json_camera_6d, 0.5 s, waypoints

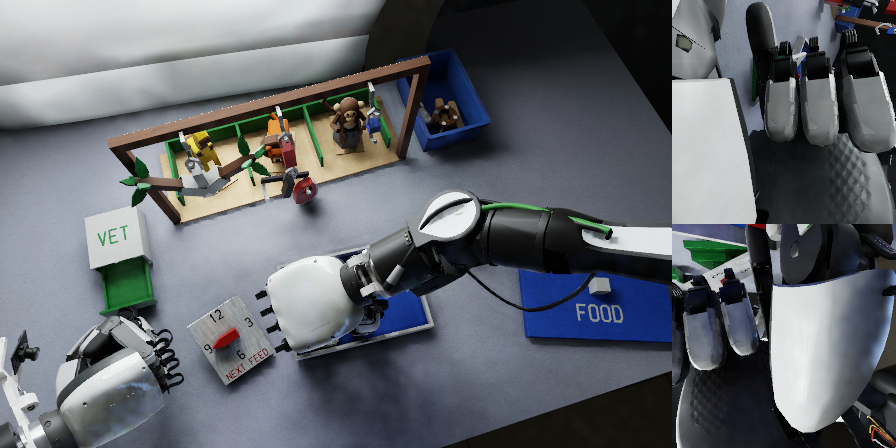R -10 136 611, 4 61 80, 98 -16 8, 42, tips 22 108 81, 26 43 89, 23 74 8, 41 72 -2, 58 70 -13. L -262 130 578, -17 -12 98, 95 -28 13, 26, tips 35 -98 69, 36 -51 76, 15 -76 6, 30 -74 -6, 46 -72 -18. Camera 636, 0 -37 -93
{"right": {"position": [-0.010, 0.136, 0.611], "rotation": [-0.177, -0.779, 0.602, 0.983, -0.164, 0.077], "gripper": 0.042, "thumb": [0.022, 0.108, 0.081], "index": [0.026, 0.043, 0.089], "middle": [0.023, 0.074, 0.008], "ring": [0.041, 0.072, -0.002], "little": [0.058, 0.070, -0.013]}, "left": {"position": [-0.262, 0.130, 0.578], "rotation": [-0.258, -0.953, -0.158, 0.951, -0.279, 0.129], "gripper": 0.026, "thumb": [0.035, -0.098, 0.069], "index": [0.036, -0.051, 0.076], "middle": [0.015, -0.076, 0.006], "ring": [0.030, -0.074, -0.006], "little": [0.046, -0.072, -0.018]}}

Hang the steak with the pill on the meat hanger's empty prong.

{"right": {"position": [-0.010, 0.135, 0.613], "rotation": [-0.175, -0.781, 0.599, 0.984, -0.163, 0.074], "gripper": 0.018, "thumb": [0.022, 0.103, 0.080], "index": [0.026, 0.046, 0.088], "middle": [0.023, 0.074, 0.008], "ring": [0.041, 0.072, -0.002], "little": [0.058, 0.070, -0.013]}, "left": {"position": [-0.262, 0.130, 0.578], "rotation": [-0.258, -0.953, -0.158, 0.951, -0.279, 0.130], "gripper": 0.032, "thumb": [0.035, -0.098, 0.069], "index": [0.036, -0.051, 0.076], "middle": [0.015, -0.076, 0.006], "ring": [0.030, -0.074, -0.006], "little": [0.046, -0.072, -0.018]}}
